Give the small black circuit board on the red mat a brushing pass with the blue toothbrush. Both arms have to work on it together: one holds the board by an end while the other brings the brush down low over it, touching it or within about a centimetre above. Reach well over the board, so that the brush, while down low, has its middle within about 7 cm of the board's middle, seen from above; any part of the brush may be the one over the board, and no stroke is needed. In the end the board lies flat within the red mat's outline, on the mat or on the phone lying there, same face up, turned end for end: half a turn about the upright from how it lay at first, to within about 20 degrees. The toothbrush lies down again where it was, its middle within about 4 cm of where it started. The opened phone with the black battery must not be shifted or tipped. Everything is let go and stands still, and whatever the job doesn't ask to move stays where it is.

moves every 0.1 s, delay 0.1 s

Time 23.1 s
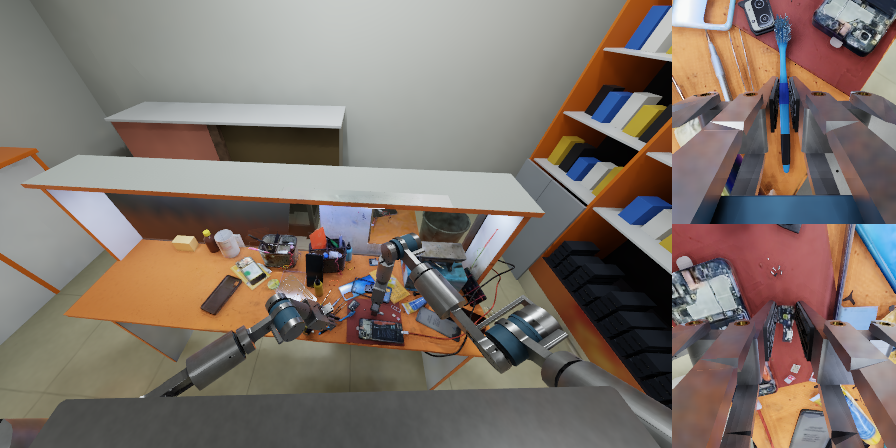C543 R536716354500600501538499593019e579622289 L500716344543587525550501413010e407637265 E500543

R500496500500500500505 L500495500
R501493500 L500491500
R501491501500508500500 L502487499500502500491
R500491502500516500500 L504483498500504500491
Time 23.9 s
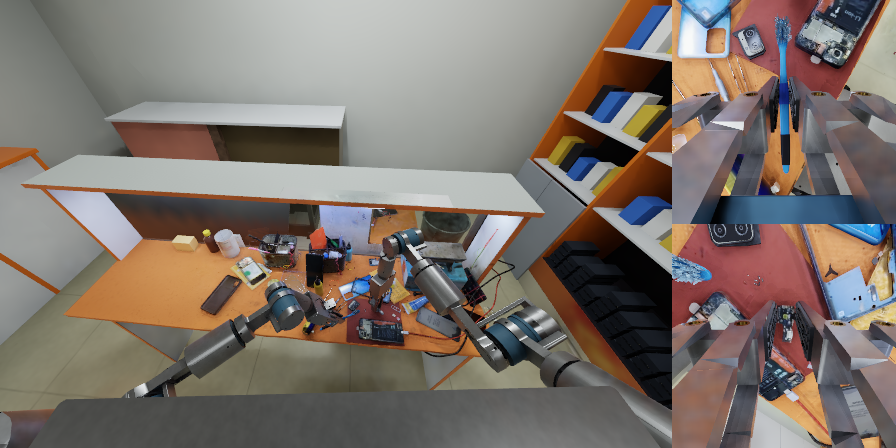C543 R537712356500600500579499561019e577621289 L503707343546587520539500408010e407634270 E500543

R500500504500532500500 L509499497500508500491
R500500503500521500500 L507499498500505500491
R500500501500510500500 L503500499
hold
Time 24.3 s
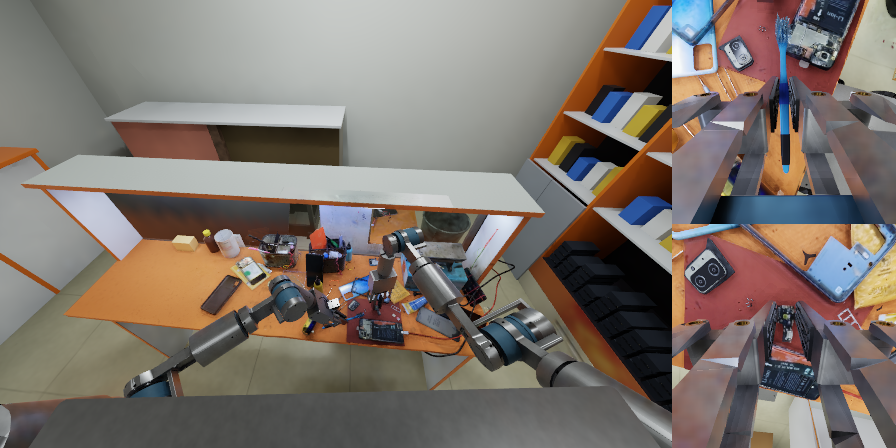C543 R537712357501600500597499523019e574620289 L506707341547587514529500404010e408632274 E500543

hold
hold
L507498503
L514497504
L520497506
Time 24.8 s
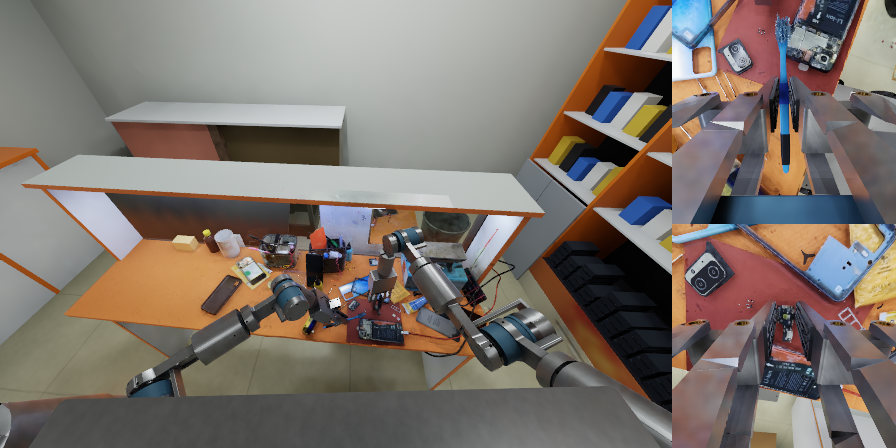C543 R537712357501600500598499522019e574620289 L508707342547587514528500404010e410631275 E500543

L523499507
L524501507
L523502507
L520503505
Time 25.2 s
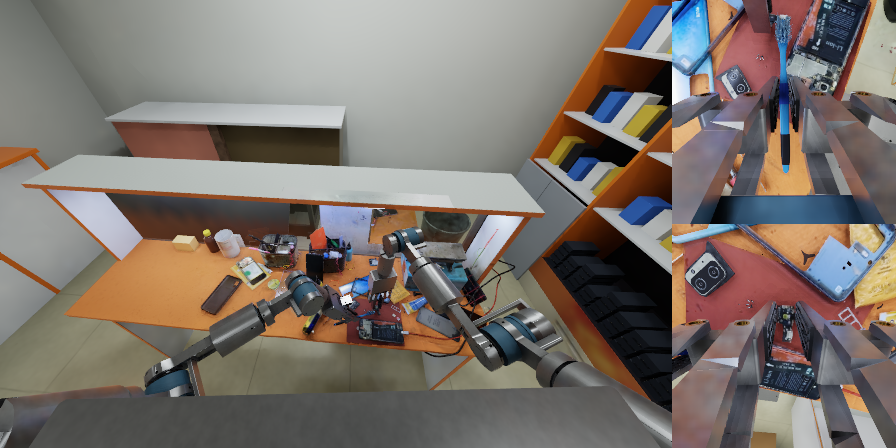C543 R537712357501600500598499522019e574620289 L517707344547587514528500404010e417629279 E500543

L517505505
L514504504
L512502503
L510500503e504493507
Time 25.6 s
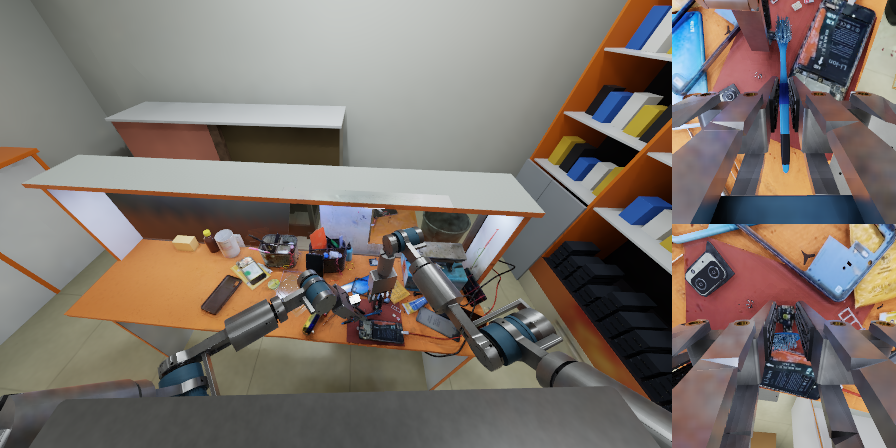C543 R537712357501600500598499522019e574620289 L524709346547587514528500404010e424626281 E500543

L509500503e503493508
L506499502
L504499501
L502500501
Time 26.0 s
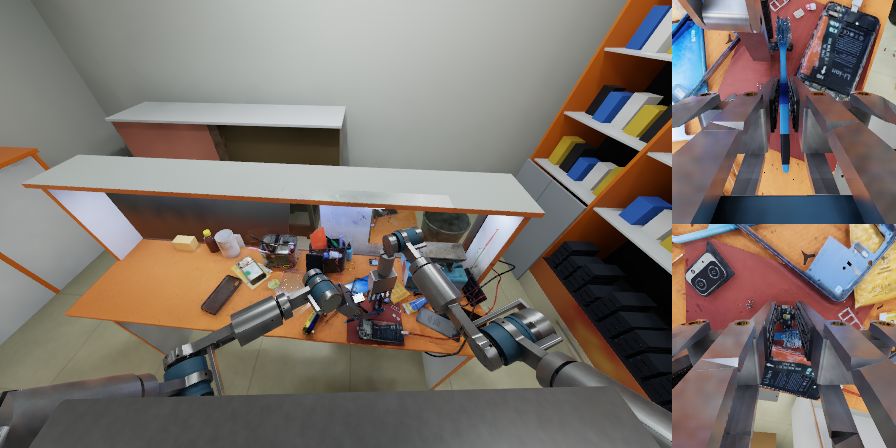C543 R537712357501600500598499522019e574620289 L527709347547587514528501404010e425624283 E500543

hold
hold
hold
L499499499
L496500499
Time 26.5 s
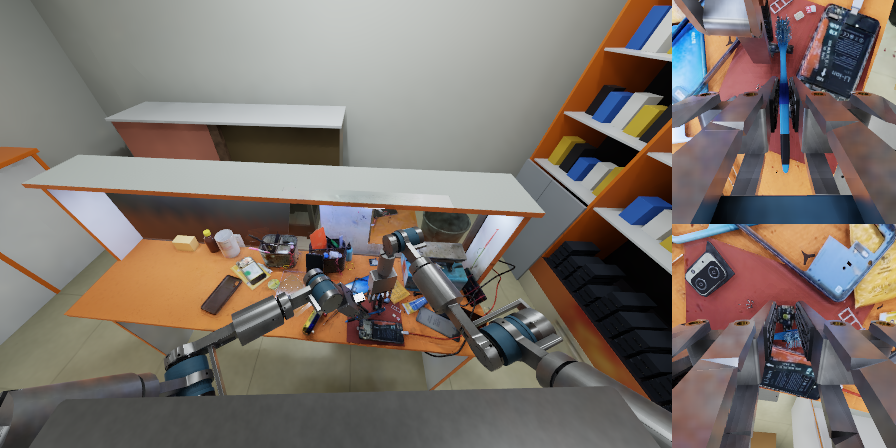C543 R537712357501600500598499522019e574620289 L527709348547587514528501404010e426623284 E500543

L493501498
L491500498
L488498496
L486497496
